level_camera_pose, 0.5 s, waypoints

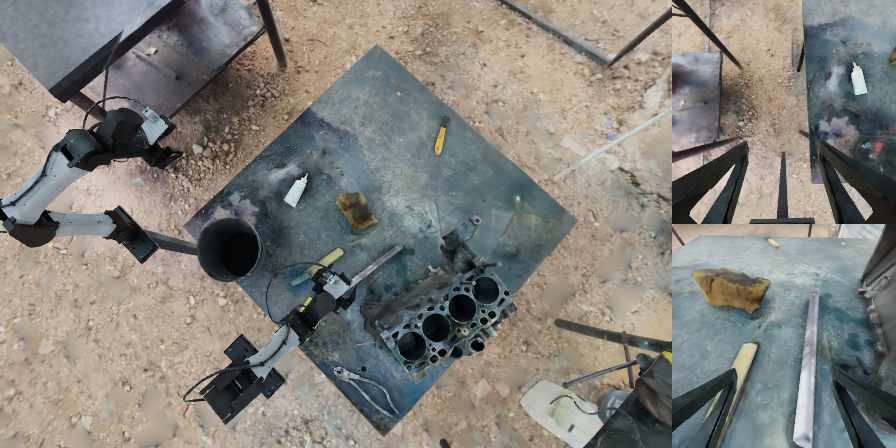R 18 1172 19, 52 58 63, 77 -1 -64, 97. L -477 986 391, 37 85 38, 71 0 -70, 74. Camera 1249, 0 99 16, 100 0 0
R505793255552558563577499436097 L381747348537585538571500430074

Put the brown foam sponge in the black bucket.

R517792282502556583600499498098 L381746348537585538571500430073
